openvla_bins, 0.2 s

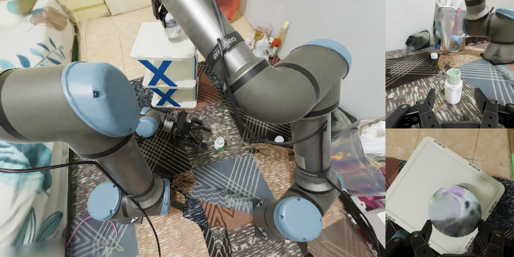R -71 -409 636, -4 31 95, 87 -46 19, 81. L 72 43 781, 93 34 11, -26 86 -45, 72. Camera 790, -4 -47 -88

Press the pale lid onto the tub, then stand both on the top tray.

129 134 138 128 128 128 118 141 137 139 128 128 128 210
